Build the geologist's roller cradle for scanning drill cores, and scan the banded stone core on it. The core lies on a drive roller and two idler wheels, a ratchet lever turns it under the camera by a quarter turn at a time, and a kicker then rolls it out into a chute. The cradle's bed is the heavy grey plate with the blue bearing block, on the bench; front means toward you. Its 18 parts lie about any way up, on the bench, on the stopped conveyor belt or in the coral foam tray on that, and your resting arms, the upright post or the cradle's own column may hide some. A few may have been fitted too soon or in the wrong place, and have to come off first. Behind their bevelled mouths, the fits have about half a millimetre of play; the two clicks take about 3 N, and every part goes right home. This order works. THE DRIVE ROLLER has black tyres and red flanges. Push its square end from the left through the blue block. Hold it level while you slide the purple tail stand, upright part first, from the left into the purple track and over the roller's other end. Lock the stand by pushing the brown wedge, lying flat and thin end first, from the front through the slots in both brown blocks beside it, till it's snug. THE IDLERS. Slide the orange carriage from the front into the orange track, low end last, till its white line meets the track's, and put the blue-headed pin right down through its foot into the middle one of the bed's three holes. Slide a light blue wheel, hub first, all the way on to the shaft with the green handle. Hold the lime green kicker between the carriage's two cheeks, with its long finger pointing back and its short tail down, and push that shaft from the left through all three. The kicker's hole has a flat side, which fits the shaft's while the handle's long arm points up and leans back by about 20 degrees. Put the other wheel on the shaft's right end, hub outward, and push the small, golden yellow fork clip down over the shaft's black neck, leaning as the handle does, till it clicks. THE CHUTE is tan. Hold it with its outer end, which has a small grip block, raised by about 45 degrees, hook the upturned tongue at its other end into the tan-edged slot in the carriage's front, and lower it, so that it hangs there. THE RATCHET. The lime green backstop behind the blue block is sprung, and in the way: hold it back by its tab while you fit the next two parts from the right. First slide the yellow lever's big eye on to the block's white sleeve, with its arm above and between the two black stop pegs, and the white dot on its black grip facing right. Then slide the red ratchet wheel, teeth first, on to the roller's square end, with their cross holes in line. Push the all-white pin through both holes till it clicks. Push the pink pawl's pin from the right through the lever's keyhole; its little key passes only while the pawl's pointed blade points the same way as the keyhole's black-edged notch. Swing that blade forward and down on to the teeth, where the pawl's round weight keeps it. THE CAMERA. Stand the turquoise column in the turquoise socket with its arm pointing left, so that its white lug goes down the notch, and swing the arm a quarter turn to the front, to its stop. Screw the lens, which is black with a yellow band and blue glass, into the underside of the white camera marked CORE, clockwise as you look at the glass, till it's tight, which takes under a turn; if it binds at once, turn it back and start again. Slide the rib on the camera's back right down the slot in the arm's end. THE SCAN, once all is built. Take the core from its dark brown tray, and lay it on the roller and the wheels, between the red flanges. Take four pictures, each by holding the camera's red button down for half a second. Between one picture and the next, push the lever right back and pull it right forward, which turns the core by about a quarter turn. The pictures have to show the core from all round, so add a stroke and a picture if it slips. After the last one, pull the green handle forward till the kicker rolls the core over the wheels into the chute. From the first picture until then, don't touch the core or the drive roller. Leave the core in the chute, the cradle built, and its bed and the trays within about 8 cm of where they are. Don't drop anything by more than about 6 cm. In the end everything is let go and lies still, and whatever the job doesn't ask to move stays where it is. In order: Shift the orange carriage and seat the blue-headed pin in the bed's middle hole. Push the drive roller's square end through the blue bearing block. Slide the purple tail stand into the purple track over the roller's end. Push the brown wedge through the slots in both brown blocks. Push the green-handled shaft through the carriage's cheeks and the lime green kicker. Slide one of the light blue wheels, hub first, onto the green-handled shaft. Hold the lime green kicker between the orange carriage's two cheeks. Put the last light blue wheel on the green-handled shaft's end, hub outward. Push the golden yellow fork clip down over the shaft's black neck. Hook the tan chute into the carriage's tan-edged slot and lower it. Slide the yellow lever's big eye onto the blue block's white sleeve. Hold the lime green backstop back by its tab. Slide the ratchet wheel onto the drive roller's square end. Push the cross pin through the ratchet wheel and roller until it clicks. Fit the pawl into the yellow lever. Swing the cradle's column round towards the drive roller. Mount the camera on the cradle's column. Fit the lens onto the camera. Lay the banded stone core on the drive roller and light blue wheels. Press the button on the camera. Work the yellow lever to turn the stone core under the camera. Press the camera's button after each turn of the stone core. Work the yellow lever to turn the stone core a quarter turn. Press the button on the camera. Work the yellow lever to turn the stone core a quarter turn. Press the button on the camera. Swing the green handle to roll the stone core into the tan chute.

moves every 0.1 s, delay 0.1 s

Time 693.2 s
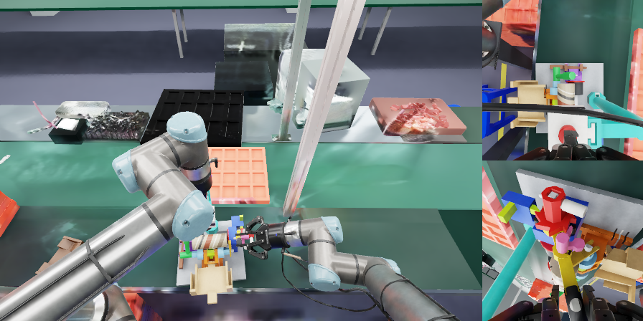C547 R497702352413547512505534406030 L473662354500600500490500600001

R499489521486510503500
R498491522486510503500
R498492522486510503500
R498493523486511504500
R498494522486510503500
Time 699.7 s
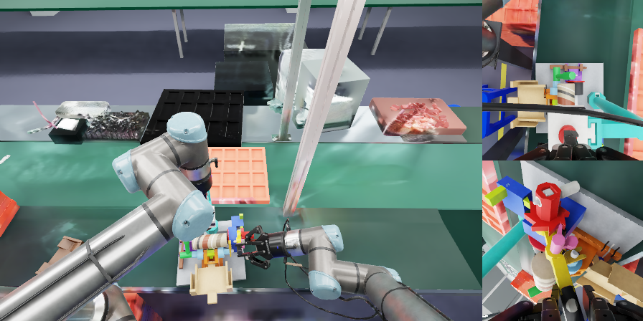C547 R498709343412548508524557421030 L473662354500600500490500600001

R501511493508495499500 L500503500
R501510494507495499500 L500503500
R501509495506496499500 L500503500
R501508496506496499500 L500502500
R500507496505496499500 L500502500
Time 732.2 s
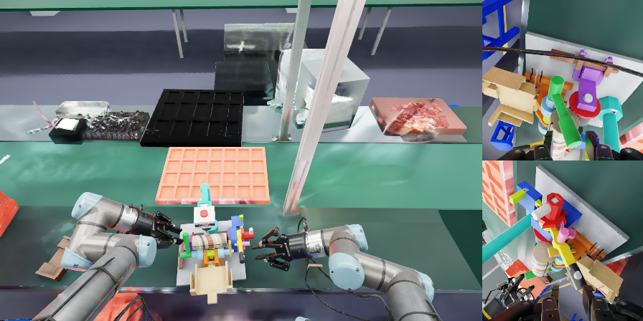C547 R512702340412548506530563429030 L450704354570571507473517595041

R503497501 L506506501
R502497501 L506506501
R502497501 L505505501
R502497501 L505505500
R502497501 L504504500
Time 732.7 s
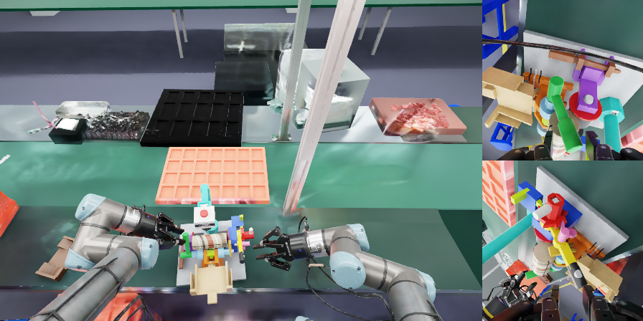C547 R513701340412548506530563429030 L452706354570571507473517595041

R502497501 L504504500
R502498501 L503503500
R502498501 L503503501
R501498501 L503503501
R501498501 L503503501
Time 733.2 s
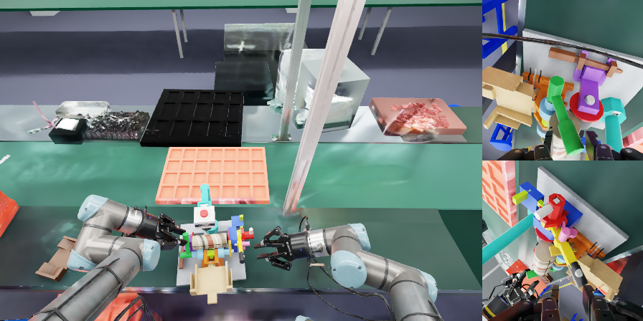C547 R513701340412548506530564429030 L453707354570571507473517595041

L503503501
R501499500 L503503500
R501499500 L503503500
L503503500
R501499500 L503503500
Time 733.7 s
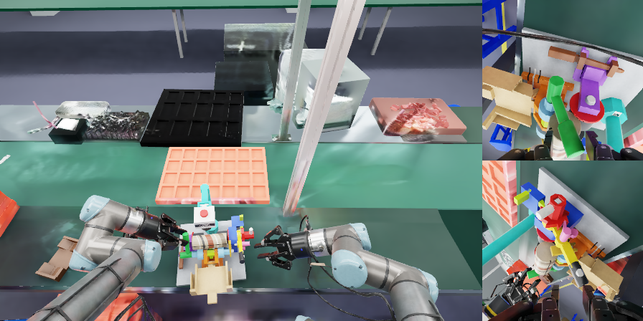C547 R513700340412548507530564429030 L454708354570571507473517595041

L502503500
L502502501
hold
hold
hold
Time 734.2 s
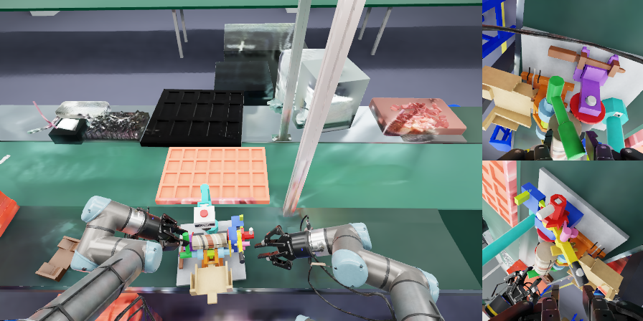C547 R514700340412548506530564429030 L454708354570571507473517595041

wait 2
L500498495503504499500
L500495489507508500500
L501495488508508500500
L501495484510510500500
L501495481511511500500
L501496483510510500500
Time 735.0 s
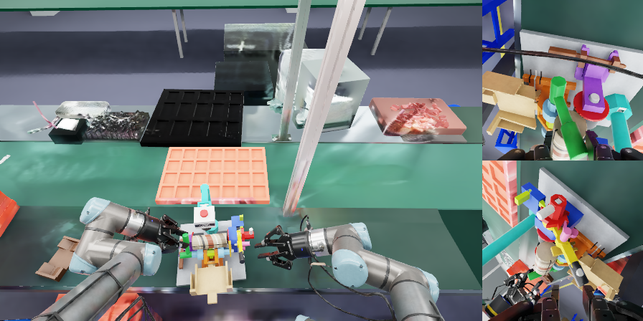C547 R514700340412548507530564429030 L455707351570571507481509598041

L501497481511511500500
L501498480512512501500
L501499483510510501500
L501501481511511501500
L501502481511511501500
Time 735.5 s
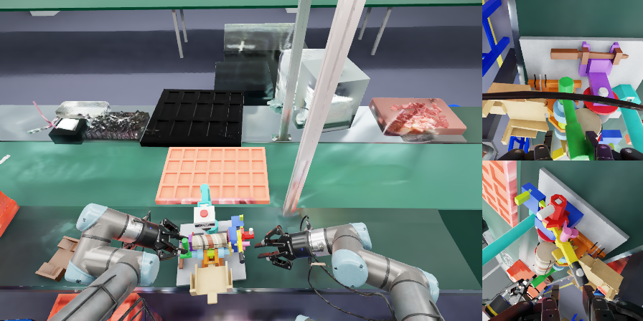C547 R514700340412548507530564429030 L455707346570571507491499600041

L501502483510510501500
L501504483510510500500
L501504484510510500500
L501505484510510500500
L500504487508508500500
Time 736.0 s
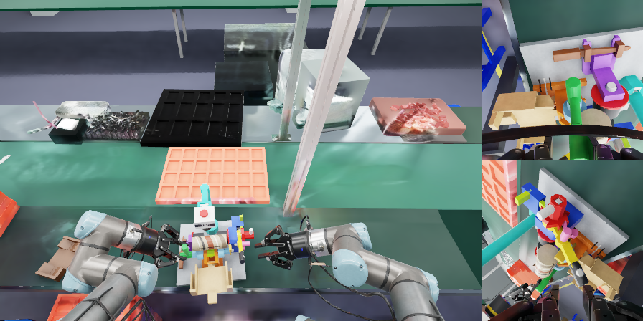C547 R514700340412548507530564429030 L456708341570571507502488599041

L500505488507508500500
L500505489507507501500
L501505489507507501500
L501505491506506501500
L500505491506506500500
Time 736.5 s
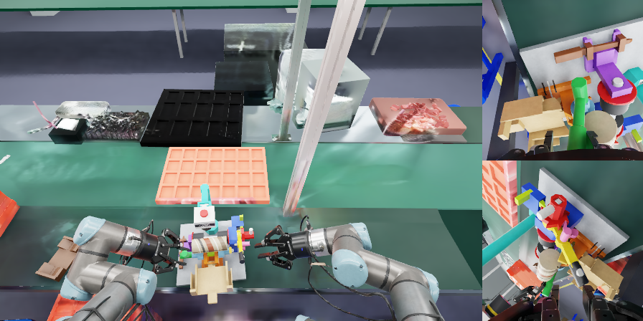C547 R514700340412548507530564429030 L456709338570571507509481598041

L500505492505506500500
L500504494504505500500
L500504494504504500500
L501504495504504500500
L501504495504504500500
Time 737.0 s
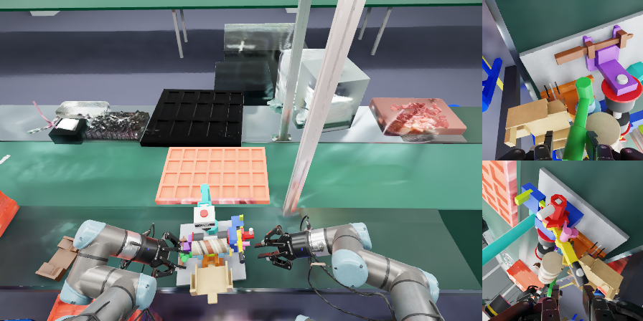C547 R514700340412548507530564429030 L456711336570571507515476596041

L500503496503503500500
L500503496503503500500
L500503496503503500500
L500503496503503500500
L500503497503503500500
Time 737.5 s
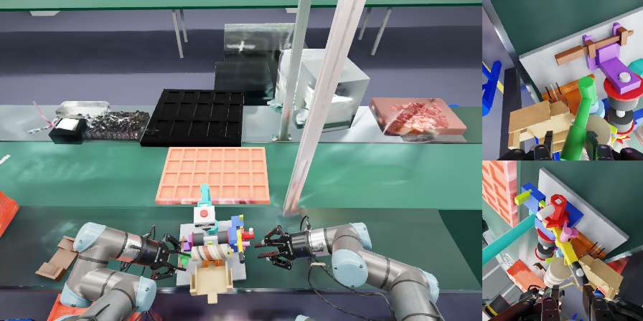C547 R514700340412548507530564429030 L456712335570571507518473595041

L500503497503503500500
L500503497503502500500
L500503497503502500500
L500503497503502500500
L500503497503503500500
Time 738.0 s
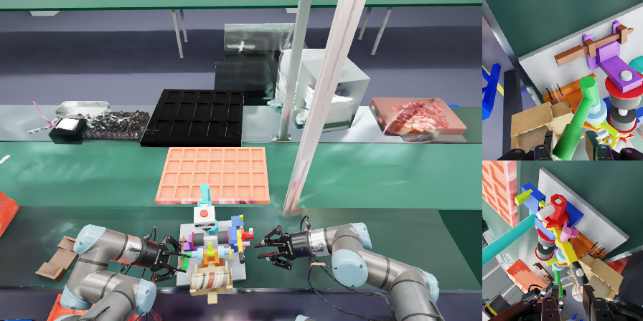C547 R514700340412548507530564429030 L456713334570571507520470593041

L500503497502503500500
L500503497502503500500
L500503497502503500500
L500503497502502500500
L500502497
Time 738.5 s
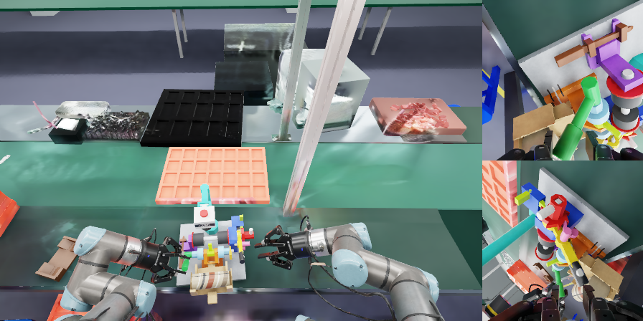C547 R514700340412548507530564429030 L456713333570571507523469592041

L500501498
hold
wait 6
L496496500
L492492500
L488488499
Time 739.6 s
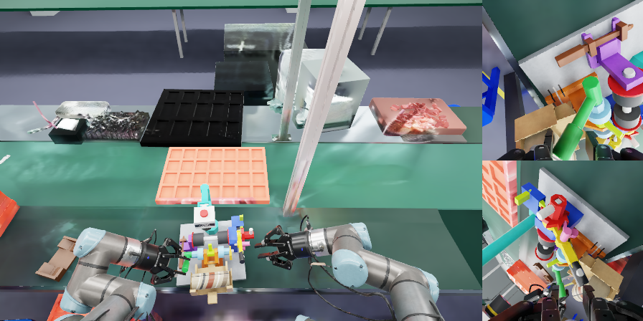C547 R514700340412548507530564429030 L455713332570571507523468592041

L486485500
L485483501
L485481502499499500500
L485480503
L486481503498498500500
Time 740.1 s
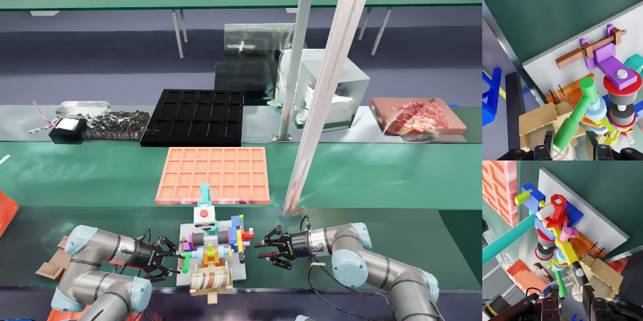C547 R514700340412548507530564429030 L452709333570571507523468592041

L486480504498498500500
L487480505498497500500
L487480506497497500500
L487480506497497500500
L487480506497497500500
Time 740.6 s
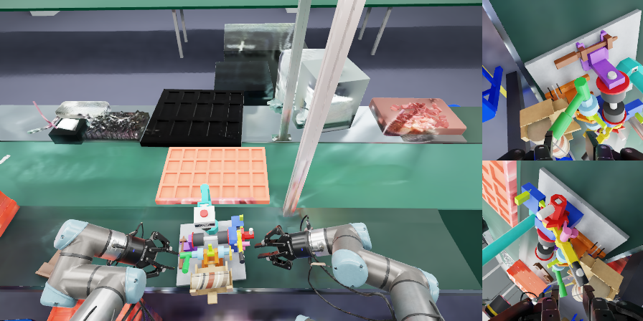C547 R514700340412548507530564429030 L447702334570571507521470593041

L487479506497497500500
L487479506497497500500
L488480506498497499500
L491485505
L494489504
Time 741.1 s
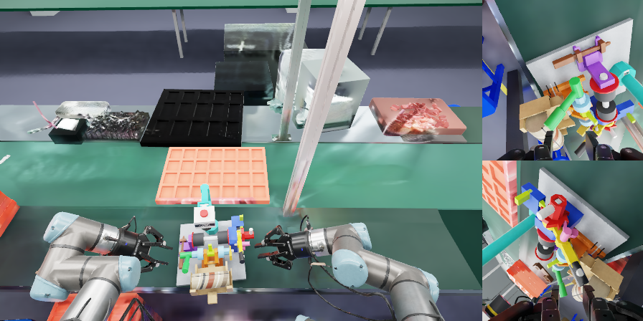C547 R514700340412548507530564429030 L443697335570571507518473594041

L496494502
L498497501
L499498501
hold
hold
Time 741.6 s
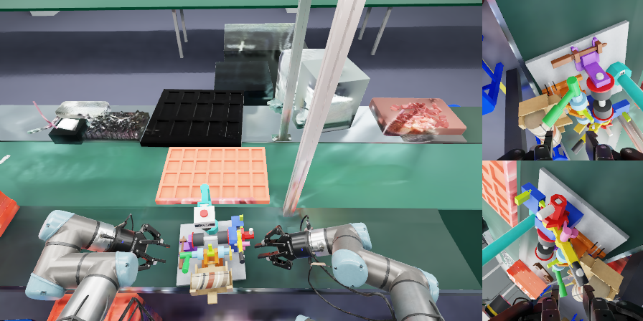C547 R514700340412548507530564429030 L443696336570571508517473595041

hold
hold
hold
hold
hold
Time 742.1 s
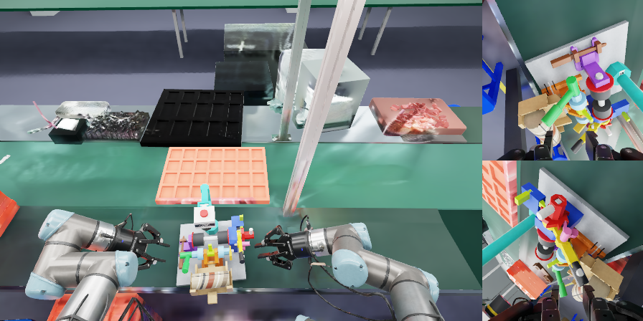C547 R514700340412548507530564429030 L443695336571570508517473595041

hold
hold
hold
hold
hold
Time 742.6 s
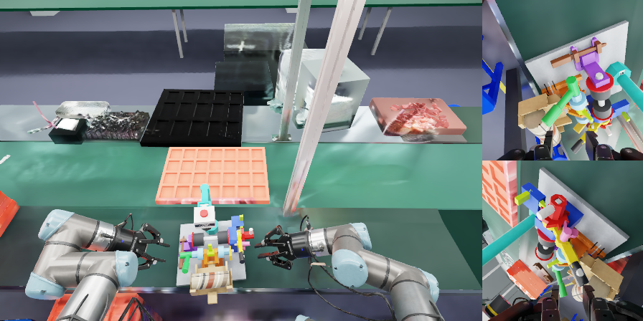C547 R514700340412548507530564429030 L443695336571570508517473595041

hold
hold
hold
hold
hold
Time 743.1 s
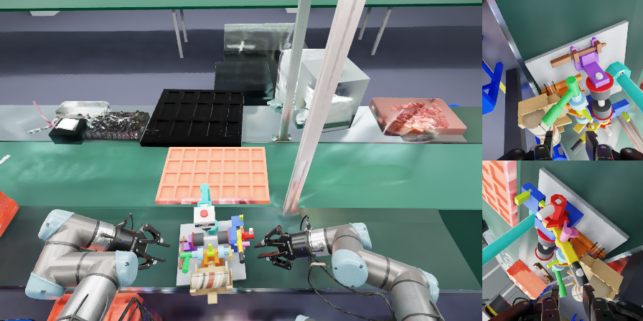C547 R514700340412548507530564429030 L443695336571570508517473595041

done
